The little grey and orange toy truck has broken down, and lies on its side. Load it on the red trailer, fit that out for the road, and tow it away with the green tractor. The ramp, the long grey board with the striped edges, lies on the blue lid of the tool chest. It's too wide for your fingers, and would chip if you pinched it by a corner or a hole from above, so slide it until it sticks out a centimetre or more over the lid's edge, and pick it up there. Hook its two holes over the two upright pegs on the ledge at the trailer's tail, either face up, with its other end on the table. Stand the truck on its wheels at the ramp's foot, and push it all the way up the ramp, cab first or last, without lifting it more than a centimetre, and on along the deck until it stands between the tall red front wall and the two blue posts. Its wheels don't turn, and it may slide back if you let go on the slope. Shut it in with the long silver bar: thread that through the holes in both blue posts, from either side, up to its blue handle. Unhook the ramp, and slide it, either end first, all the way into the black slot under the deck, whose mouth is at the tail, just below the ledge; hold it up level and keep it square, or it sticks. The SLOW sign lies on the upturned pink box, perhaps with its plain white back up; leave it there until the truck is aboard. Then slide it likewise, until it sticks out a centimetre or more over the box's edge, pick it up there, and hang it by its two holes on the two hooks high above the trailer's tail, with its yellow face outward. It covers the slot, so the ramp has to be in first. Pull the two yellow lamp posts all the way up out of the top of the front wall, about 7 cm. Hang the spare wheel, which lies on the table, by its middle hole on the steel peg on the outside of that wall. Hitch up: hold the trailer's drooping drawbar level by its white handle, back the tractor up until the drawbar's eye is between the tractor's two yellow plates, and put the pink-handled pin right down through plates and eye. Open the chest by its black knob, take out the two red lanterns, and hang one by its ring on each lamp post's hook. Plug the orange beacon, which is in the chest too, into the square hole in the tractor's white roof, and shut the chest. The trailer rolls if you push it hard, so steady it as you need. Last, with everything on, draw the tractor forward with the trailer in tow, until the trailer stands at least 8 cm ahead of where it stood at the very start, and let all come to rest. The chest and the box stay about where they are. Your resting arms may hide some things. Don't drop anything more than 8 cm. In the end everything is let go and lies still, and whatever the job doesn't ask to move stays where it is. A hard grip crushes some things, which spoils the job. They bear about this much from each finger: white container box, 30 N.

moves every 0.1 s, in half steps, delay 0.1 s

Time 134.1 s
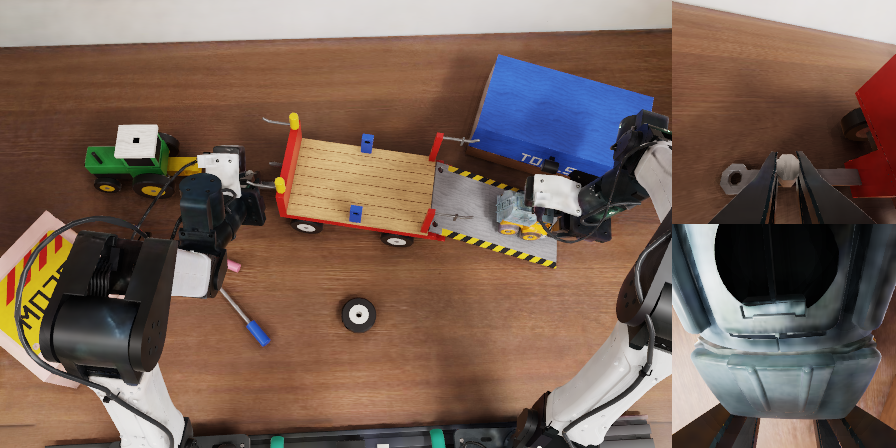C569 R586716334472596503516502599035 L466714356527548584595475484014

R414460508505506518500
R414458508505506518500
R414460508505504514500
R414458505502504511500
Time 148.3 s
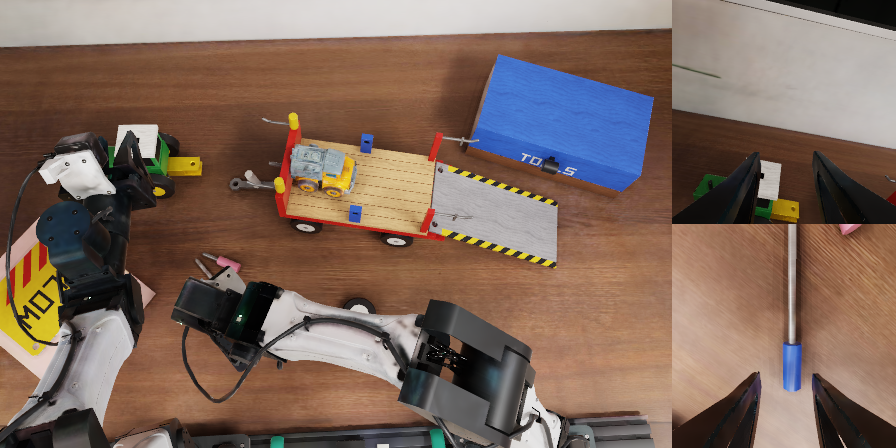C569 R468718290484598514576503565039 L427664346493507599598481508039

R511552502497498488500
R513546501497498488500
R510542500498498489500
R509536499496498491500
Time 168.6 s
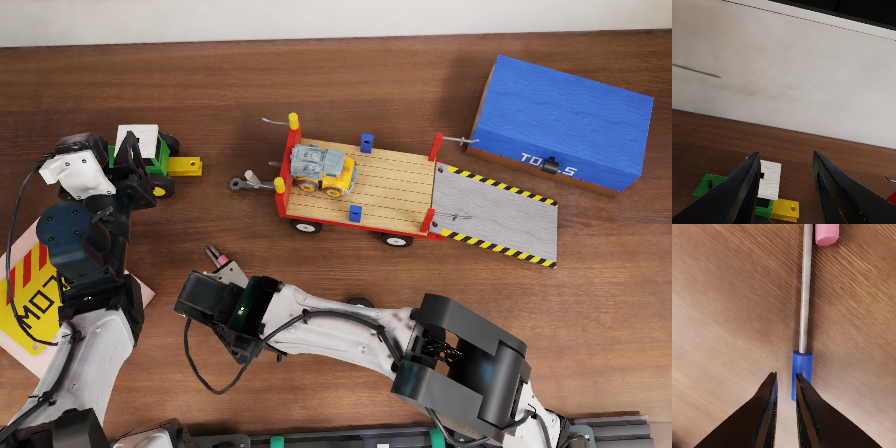C569 R470721293487598514578501562000 L427665346493507599598481508039

R513524498495500493500
R503508498
hold
hold
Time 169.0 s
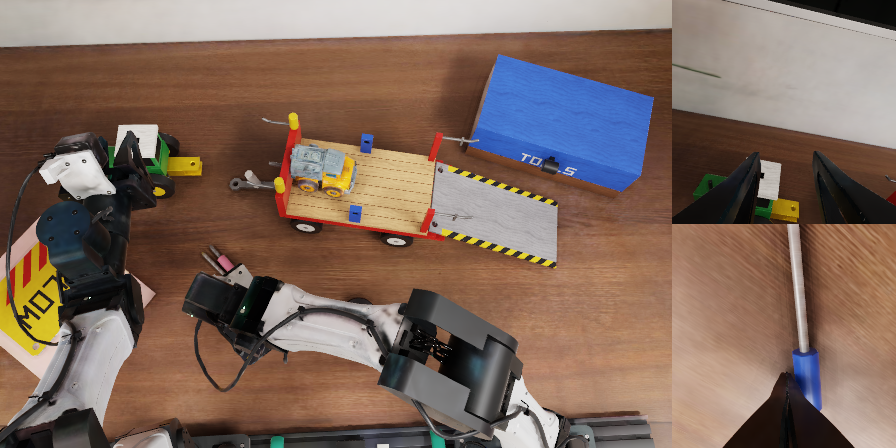C569 R472724293490599513578500562000 L427665346493507599598481508039

hold
hold
hold
R498498501500500500540
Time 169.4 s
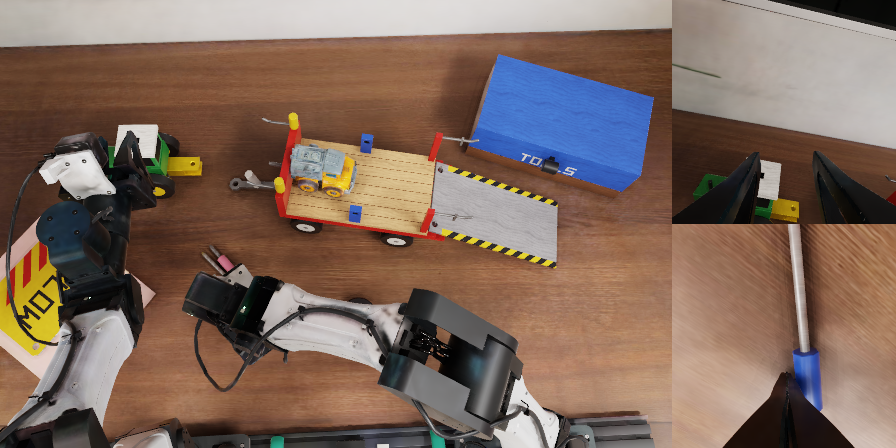C569 R471724292490599513578500562000 L427665346493507599598481508039

R498498501500500500540
R498498501501500502523
R498498501
hold
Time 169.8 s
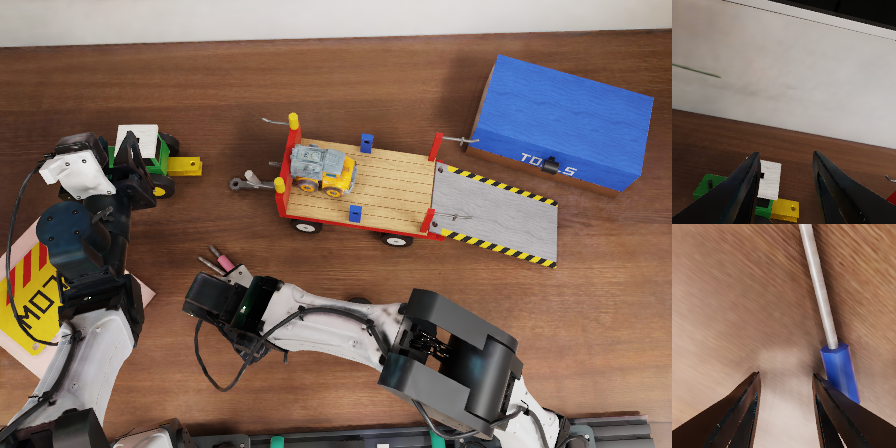C569 R472724292490599512578500562039 L427665346493507599598481508039

hold
R502474499
R504450495
R506426491
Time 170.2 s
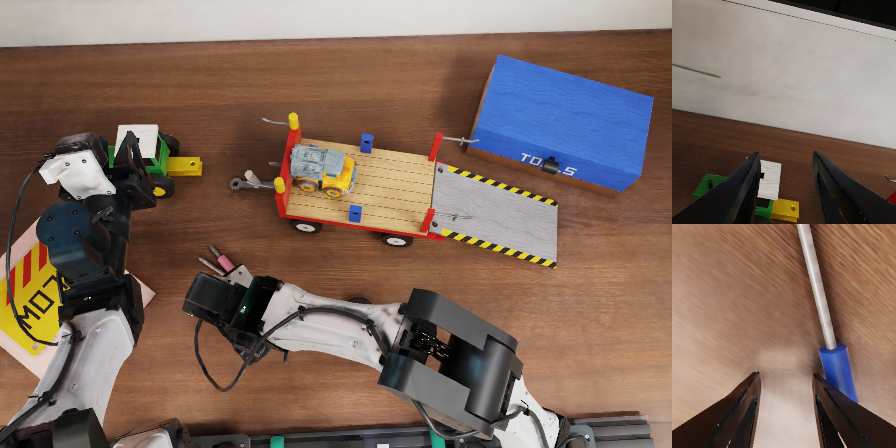C569 R473724292492599512578499562039 L427665346493507599598481508039

R497400492505500507500
R484376499507500514500
R483366500508502516500
R483398500507502514500
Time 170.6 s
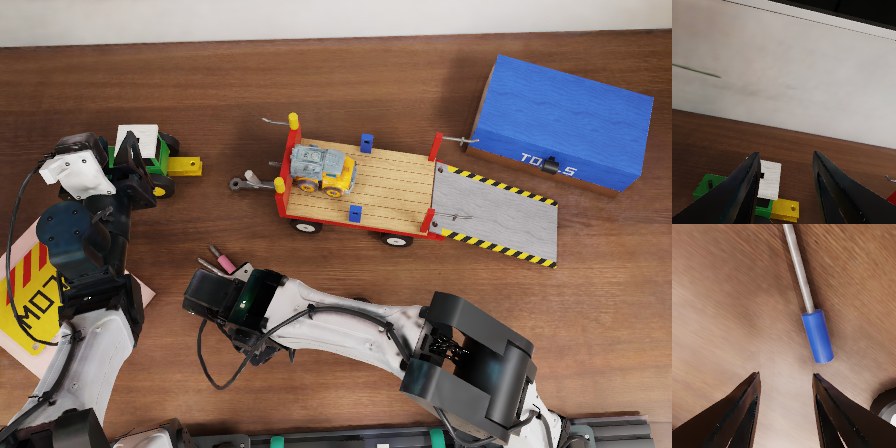C569 R476713290496599510578497562039 L427665346493507599598481508039

R480432499507502514500
R484458499505500511500
R488466496506500508500
R488466496506500508500
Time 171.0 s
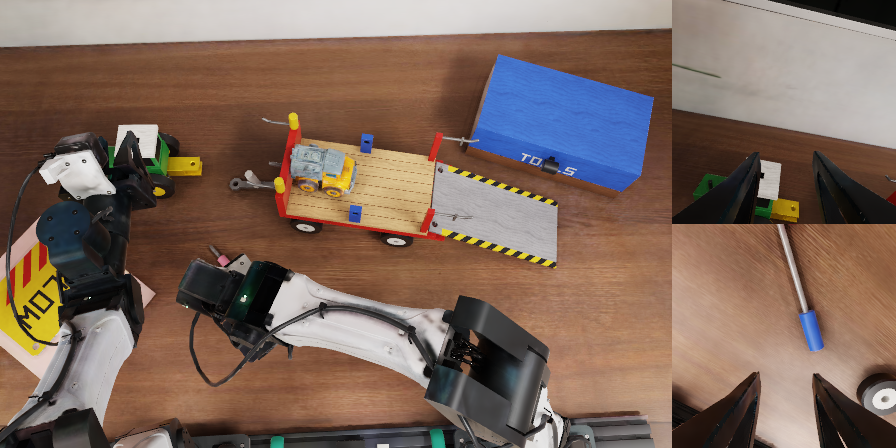C569 R475709291493599511578499562039 L427665346493507599598481508039

R488466496506500508500
R489466498506500508500
R490472500505500507500
R496484501
hold
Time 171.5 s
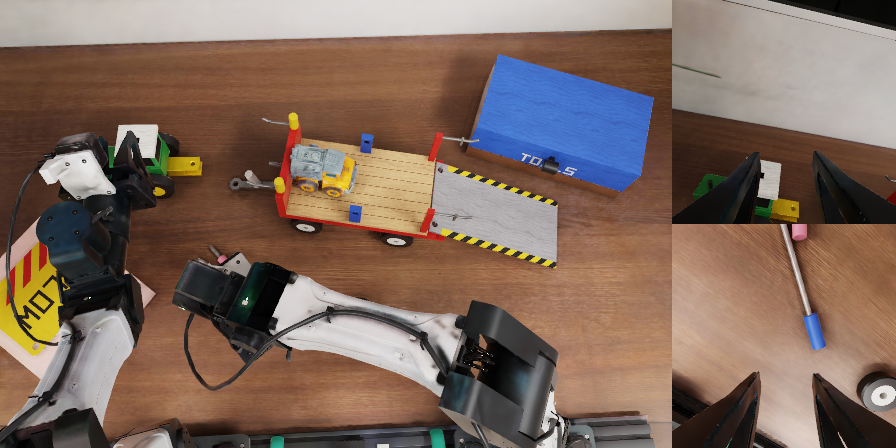C569 R474704291489599513578501562039 L427665346493507599598481508039

hold
R502504499
R502504499
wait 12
R508520512499488498500
R516538523499474498500
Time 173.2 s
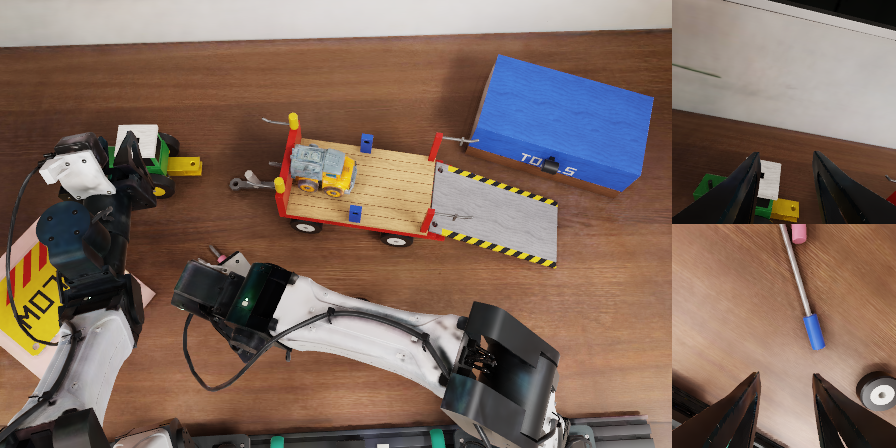C569 R473704291489598514578500562039 L427665346493507599598481508039

R526558535501458497500
R536564538498452494500
R530550530497460495500
R521546520495466496500
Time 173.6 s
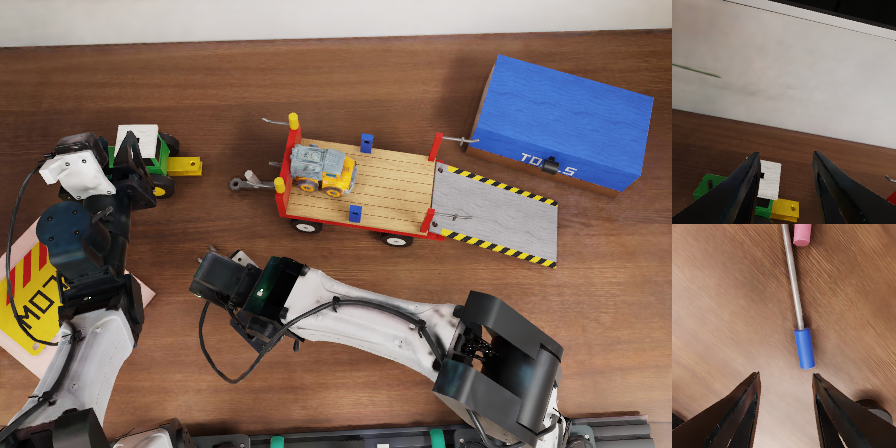C569 R476711296487598514567499574039 L427665346493507599598481508039

R513550513495472496500
R514554510495476496500
R517552508494484495500
R517554503493490493500
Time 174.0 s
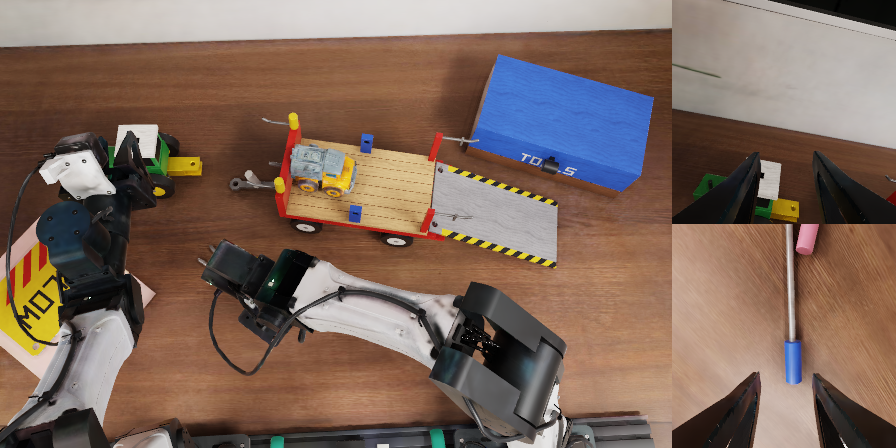C569 R476714299483598513556498583039 L427665346493507599598481508039

R513552501493494493500
R513552501491496494500
R513552501491498494500
R513550501491498494500
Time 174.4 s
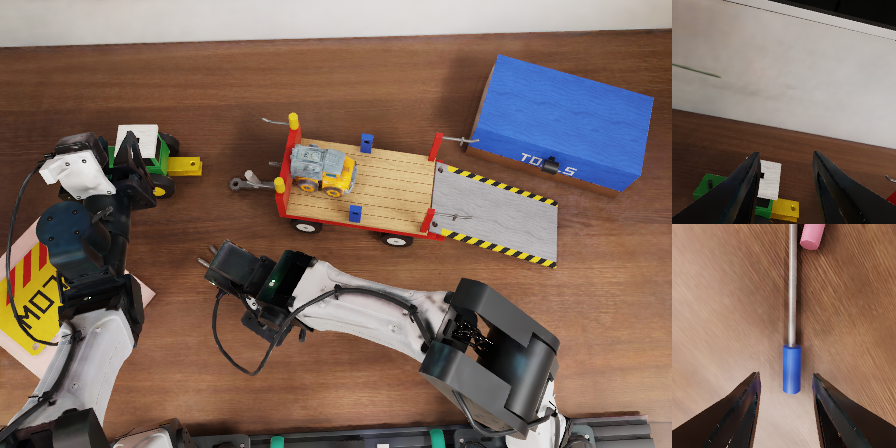C569 R476717299483598513554498584039 L427665346493507599598481508039

R513550501493498493500
R514546500493500493500
R514542500491500494500
R514536500492500496500
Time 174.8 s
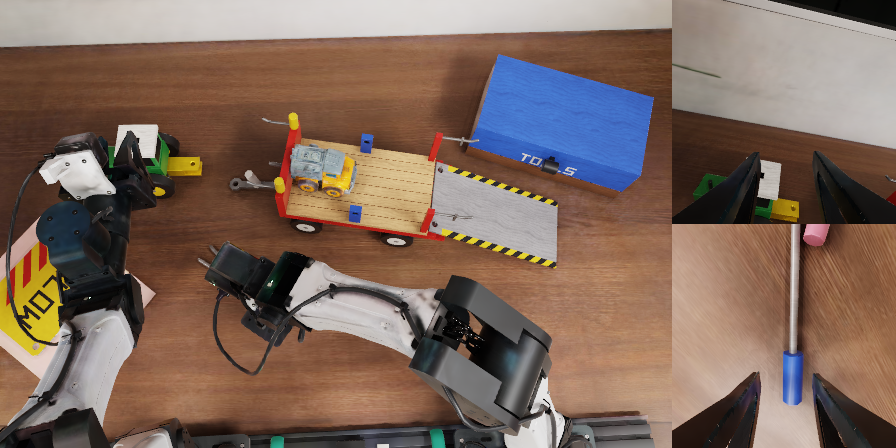C569 R476720299484598512554498584039 L427665346493507599598481508039

R514534500492500496500
R516532499494500495500
R516532499494500495461
R514526500494500495461
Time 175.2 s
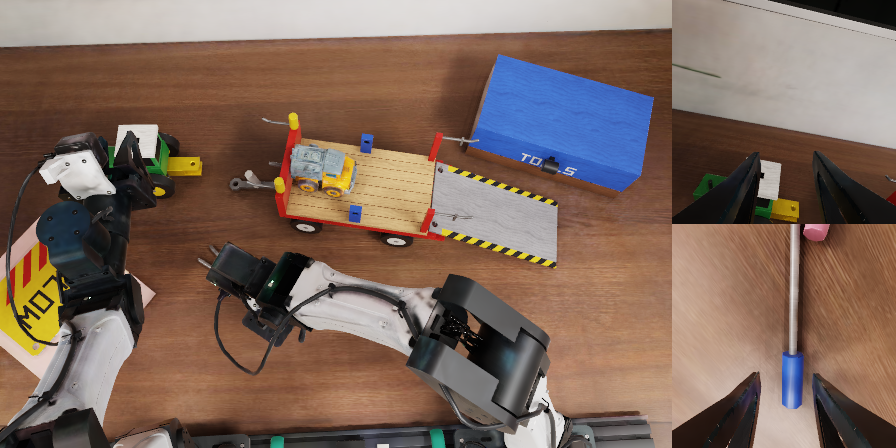C569 R477722299485598511554499584016 L427665346493507599598481508039

R507516500496500498484
R507516500496500498485
R507516500496500498485
R507516500496500498485
R507516500
R507516500
R507516500
R507516500
R507516500
R507516500
R507516500
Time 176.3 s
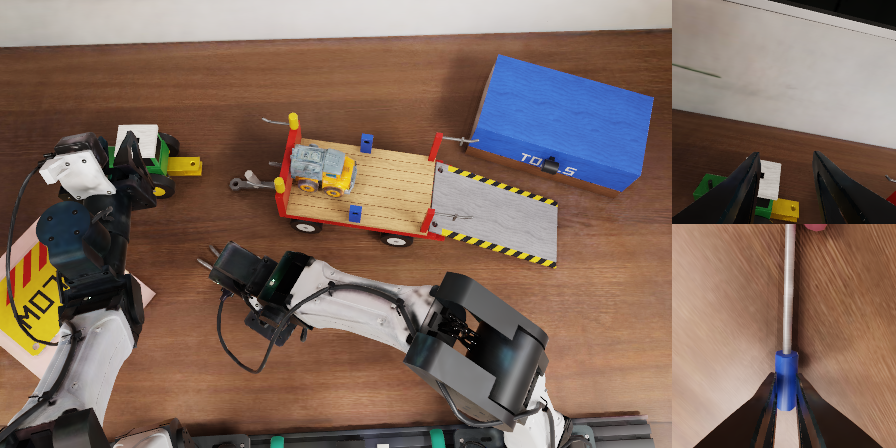C569 R477722299485598511554499584015 L427665346493507599598481508039

R507516500
R507486500 L513502491499512503540
R507456500 L528504484499524506540
R503456501 L528504484499522506537
R492460506 L536500478500528510520
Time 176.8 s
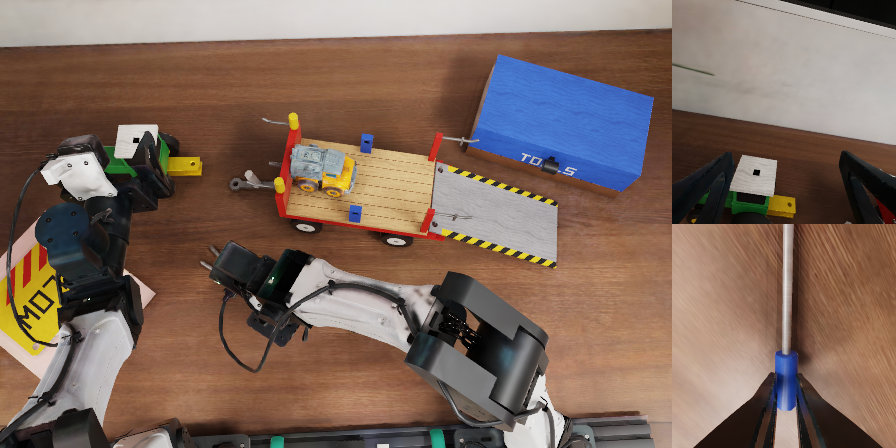C569 R479721298489599508554499584015 L429666345500509600598481502089

R487464509503500508490 L542498473499532513509
R496454501503514508490 L548500467500538514500
R504446492504528509490 L554500466500542514500
R510440483505542511490 L557502463500546514500
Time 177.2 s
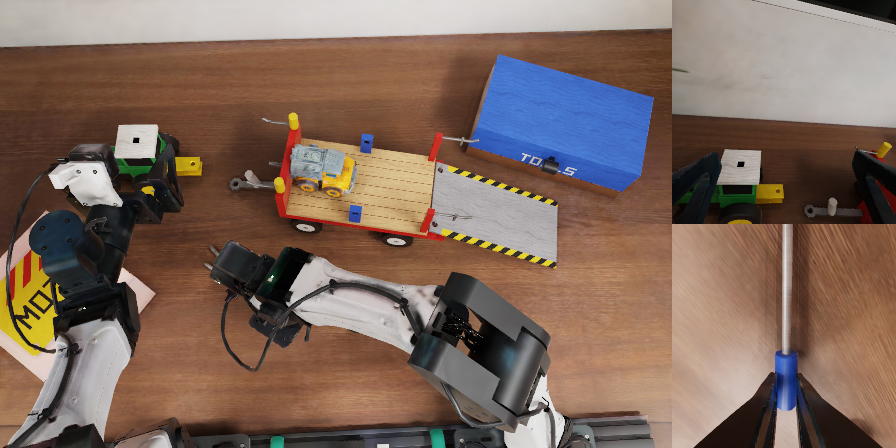C569 R480719298489599508557499582015 L435667342515511598598484487098

R521444478506552508490 L561500461501548516500
R531454467505558504490 L562500460502550518500
R532460466504560502490 L564500459502552518500
R533460467504562502490 L566498458502554518500
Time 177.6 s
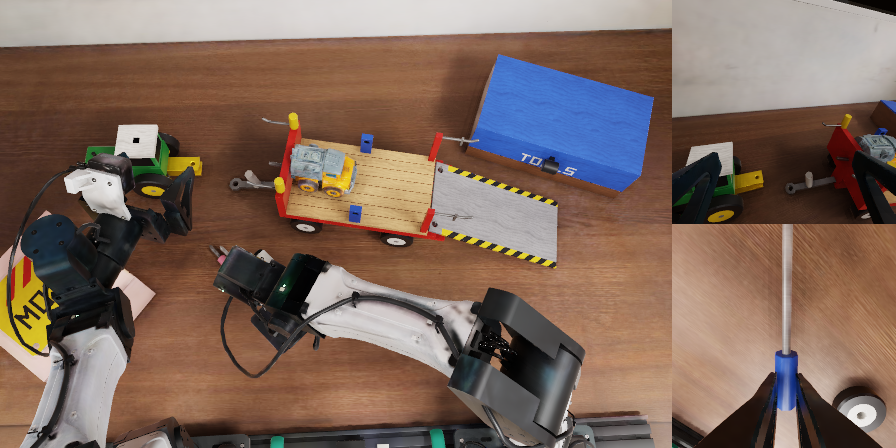C569 R484711293490599512576500565015 L443669336536516592593487466098

R533458470507562503490 L567490457507554517500
R533458470507564503490 L562474463512554518500
R534458472508564504490 L556464469518550519500
R535458474508564504490 L550460473520546518500
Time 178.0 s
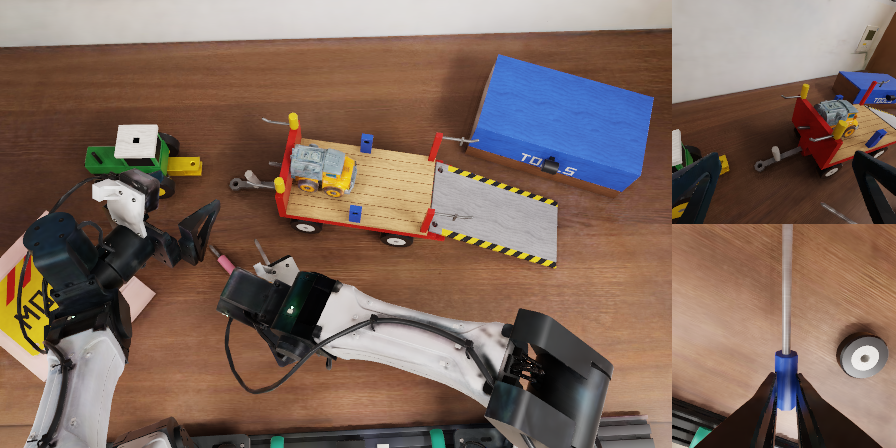C569 R489705288495599515591499541015 L452674330557523579582487445098

R535458474508564504490 L547464473518544516500
R534460472508564504490 L542466476520540515500
R534462472509564503490 L542464481522540514500
R534462479509560503490 L542468481519538514500
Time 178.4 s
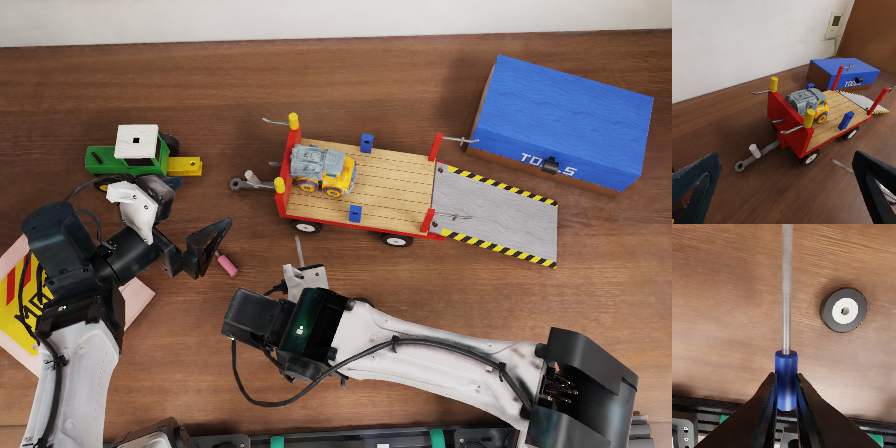C569 R494699282500599517599498513015 L457673325568526568572490431098

R531462489509558503490 L542472483518538512500
R523470516511544505490 L539474486518534512500
R512474538510530508490 L537476487520534511500
R503478537510518508490 L534476486518532509500
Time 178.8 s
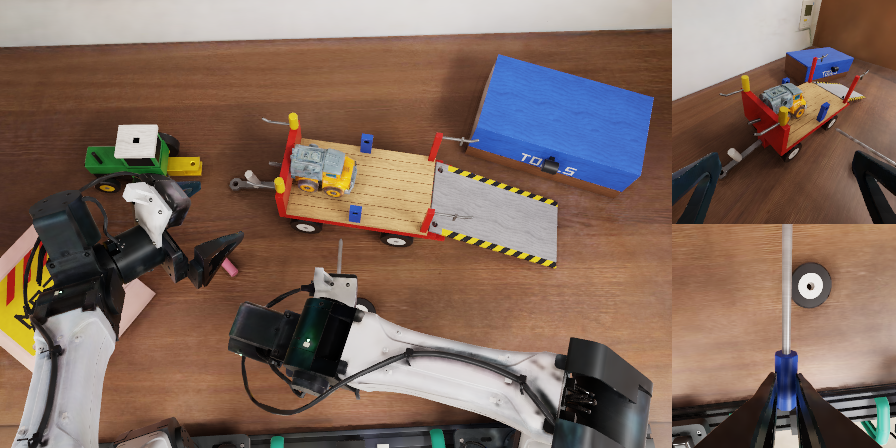C569 R499697280506598517600496492015 L462674322576529558563491422098

R500478529509510506490 L533476487518532509500
R495478518509506506490 L533476487518532509500
R493478515509504506490 L534476489520532508500
R493478515509504506490 L530476491520530508500
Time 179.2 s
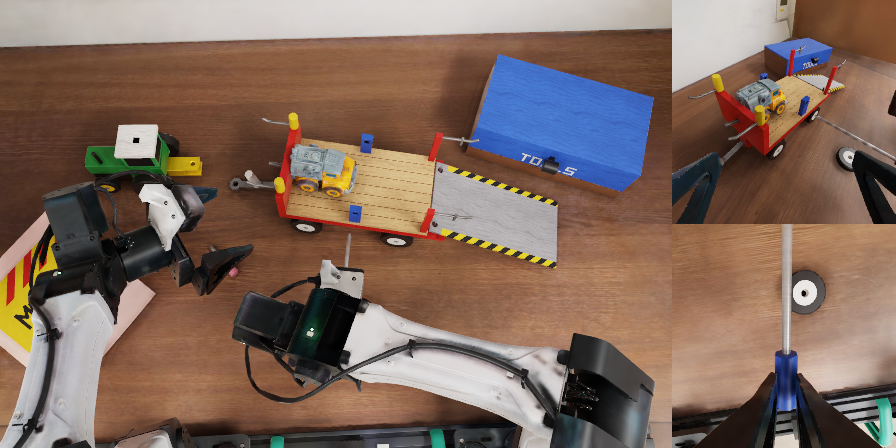C569 R500697282506598517599496488015 L467674318583533546550492414098

R493478515509504506490 L529476492519528506500
R495480513508504504490 L525476495519524504500
R497486509507502503490 L524478496518522502500
R499494506 L523478494516522501500
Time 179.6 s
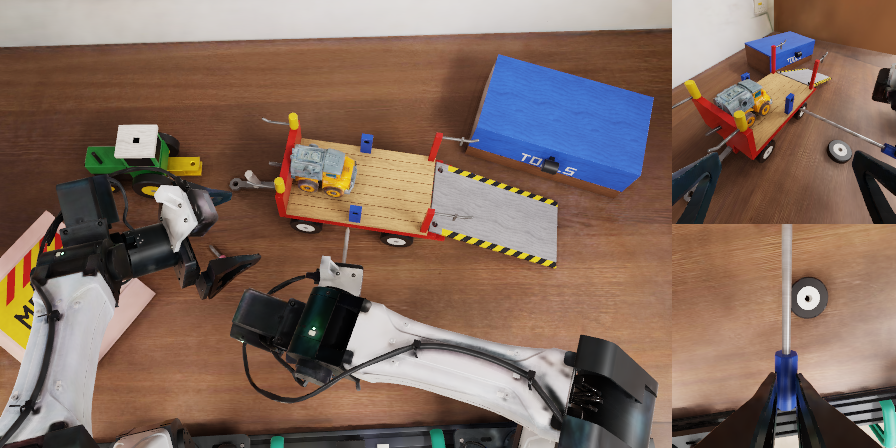C569 R499694284504598520599499486015 L470675316586535537541495409098

L522478497514522503500
L519476499516520501500
L514476503516514499500
L511478505516510499500
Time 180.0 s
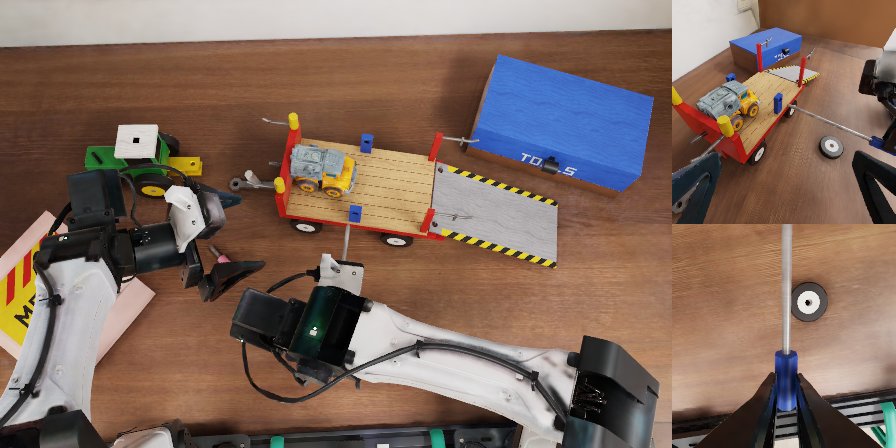C569 R499694284504598521599499486015 L472675315588536531535496406098

L511478505512508497500
L509478503511506495500
L508478504509506496500
L508478504509506496500
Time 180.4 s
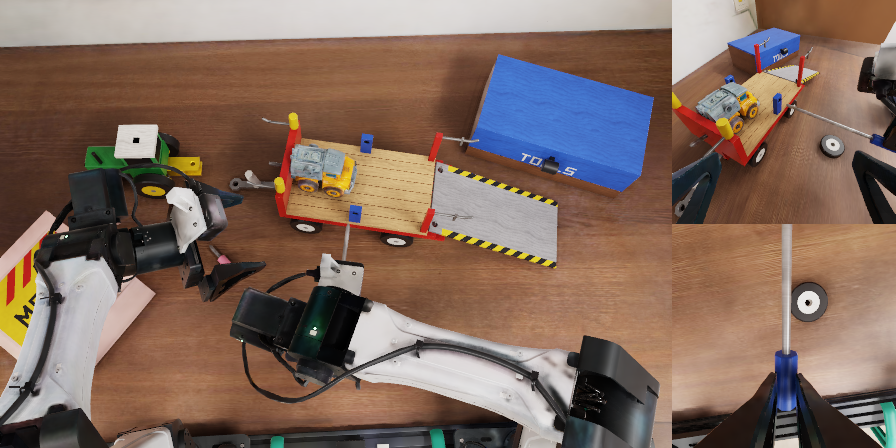C569 R499694284504598521599499486015 L472674315588536531534497406098

L508480504509504496500
L506488501505504497500
L503492501
L501496502
